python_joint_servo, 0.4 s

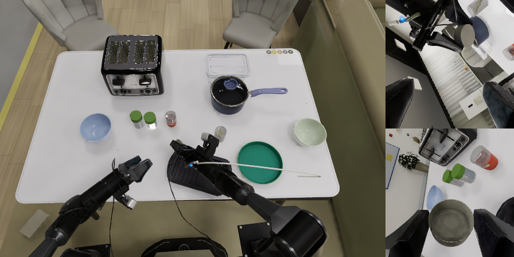R joints 32 88 -41 -12 -21 73, 341 -27 179, 70 61 -37, 4 -56 -83, 49. L joints -18 65 -24 54 -44 87, 267 93 248, 65 -75 -11, 42 47 -77, 77. Camera 5 -46 975, 45 -3 -89, -6 -100 1
right.servo_j([0.558, 1.533, -0.715, -0.209, -0.372, 1.274])
right.gripper.move(0.049)
left.servo_j([-0.321, 1.141, -0.424, 0.946, -0.776, 1.524])
left.gripper.move(0.077)

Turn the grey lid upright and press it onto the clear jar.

right.servo_j([0.570, 1.471, -0.665, -0.351, -0.333, 1.528])
right.gripper.move(0.007)
left.servo_j([-0.350, 1.264, -0.574, 1.147, -0.787, 1.670])
